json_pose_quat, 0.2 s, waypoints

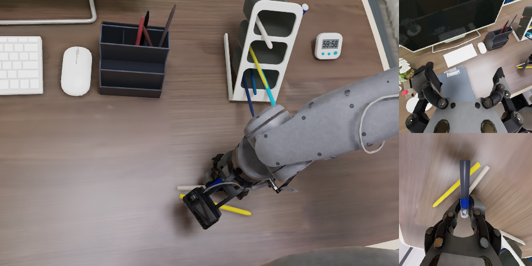R 266 -42 30, -10 16 -98, 87 50 -1, 18. L 357 450 368, 77 -29 -57, -37 -93 -3, 121. Camera 155 185 802, 27 -24 -93, -12 -97 22
{"right": {"position": [0.266, -0.042, 0.030], "rotation": [0.082, -0.498, -0.862, -0.044], "gripper": 0.018}, "left": {"position": [0.357, 0.450, 0.368], "rotation": [0.073, 0.870, -0.176, 0.455], "gripper": 0.121}}

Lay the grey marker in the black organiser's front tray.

{"right": {"position": [0.277, -0.034, 0.055], "rotation": [0.066, -0.511, -0.855, -0.060], "gripper": 0.000}}
